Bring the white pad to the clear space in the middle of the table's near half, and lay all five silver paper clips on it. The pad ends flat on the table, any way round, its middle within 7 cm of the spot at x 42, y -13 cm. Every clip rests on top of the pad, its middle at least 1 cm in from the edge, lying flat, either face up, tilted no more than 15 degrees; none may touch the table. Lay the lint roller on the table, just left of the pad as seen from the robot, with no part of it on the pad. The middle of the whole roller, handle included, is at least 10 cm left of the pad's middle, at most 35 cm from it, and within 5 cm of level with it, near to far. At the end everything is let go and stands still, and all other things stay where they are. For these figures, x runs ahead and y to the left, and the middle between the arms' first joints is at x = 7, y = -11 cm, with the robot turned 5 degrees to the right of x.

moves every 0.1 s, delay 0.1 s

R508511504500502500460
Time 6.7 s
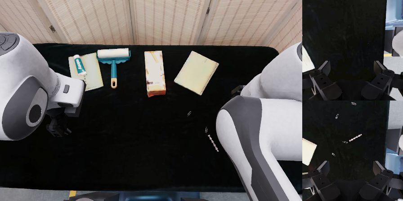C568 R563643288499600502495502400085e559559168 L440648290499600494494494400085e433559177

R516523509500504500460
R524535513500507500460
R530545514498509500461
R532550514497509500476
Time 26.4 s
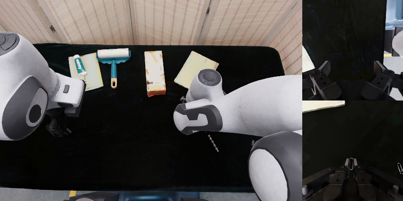C568 R546716319500600500576500435007e562564249 L440648290499600494494494400085e433559177

R502497498
R502497498
R502496498
R503481503
R503466507500499500493
R505452525500496499493
R507441543500495499493
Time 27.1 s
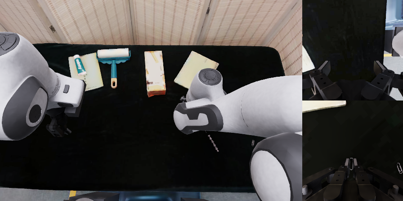C568 R546713319499600500578500437007e562563247 L440648290499600494494494400085e433559177

R507446555500495499493
R506457559500495500493
R505470558500496501493
R502483543499497501493
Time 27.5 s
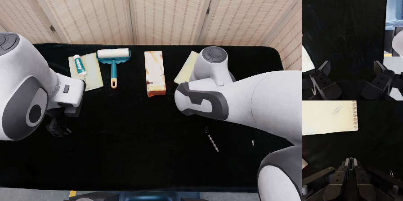C568 R549699333501600501582500443007e562562245 L440648290499600494494494400085e433559177

R501493544498497502493
R501499548498497502493
R502500555498496502493
R502500547
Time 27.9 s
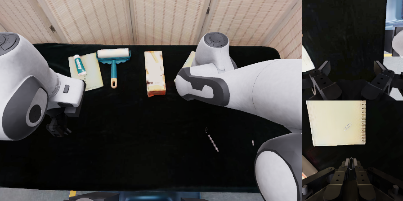C568 R549698344500600501584500446007e563565250 L440648290499600494494494400085e433559177

R504505549499497501493
R504509547499497500493
R505510547499496499493
R506507538499497499493
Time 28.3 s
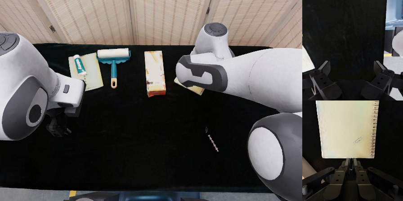C568 R549701354498600501586502449007e565571257 L440648290499600494494494400085e433559177

R506509531499496498493
R506510525499496498493
R506510521500496497493
R505508519500496497493
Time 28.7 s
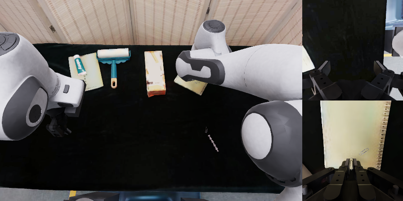C568 R550706359498600500588502452007e566576263 L440648290499600494494494400085e433559177

R505506516500497497493
R505504515
R505503514
R505501514
